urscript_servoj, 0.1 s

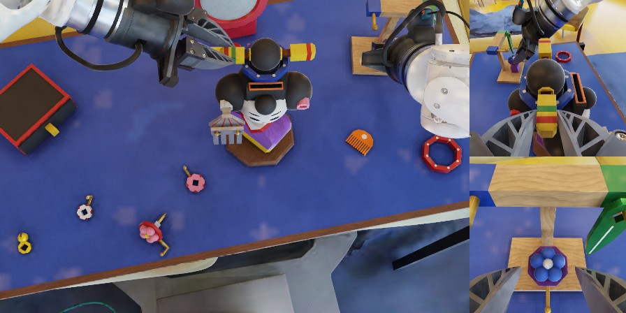R joints -54 -21 27 -111 101 16 -52, 492 -310 283, 64 -13 -76, -18 -98 1, 49. L joints -11 -50 31 -80 -73 -4 -57, 442 -13 439, -12 -81 -57, -99 14 1, 17. Camera 78 31 1036, 34 -5 -94, -15 -99 0
servoj([-0.9375, -0.3735, 0.4664, -1.9293, 1.7671, 0.2809, -0.9096]) # right
rq_move(98) # right
servoj([-0.1968, -0.8751, 0.5450, -1.3904, -1.2732, -0.0671, -0.9891]) # left
rq_move(202) # left

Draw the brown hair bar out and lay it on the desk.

servoj([-0.9381, -0.2701, 0.4784, -2.0349, 1.7632, 0.3063, -0.8346]) # right
rq_move(255) # left
